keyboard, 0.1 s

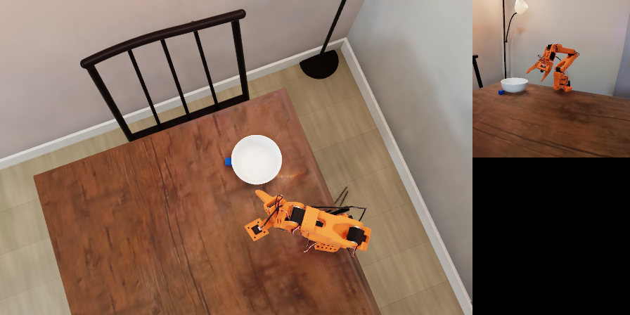R 82 1105 112, -29 95 11, 52 25 -81, 66. Camera 1198, 0 98 22, 100 0 0

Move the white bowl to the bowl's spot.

> d2 w13 i1 q1 l1 x20
